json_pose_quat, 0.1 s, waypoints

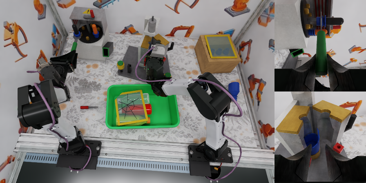R 465 -31 156, 100 -8 -4, -8 -100 -5, 29. L 414 374 200, 100 0 4, -4 0 100, 20. Camera -131 35 850, 47 1 -88, 5 -100 1
{"right": {"position": [0.465, -0.031, 0.156], "rotation": [0.008, 0.721, -0.046, 0.692], "gripper": 0.029}, "left": {"position": [0.414, 0.374, 0.200], "rotation": [0.510, 0.491, 0.489, 0.510], "gripper": 0.020}}

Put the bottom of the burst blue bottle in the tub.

{"right": {"position": [0.470, -0.029, 0.138], "rotation": [0.010, 0.729, -0.030, 0.684], "gripper": 0.030}, "left": {"rotation": [0.510, 0.492, 0.490, 0.508], "gripper": 0.004}}
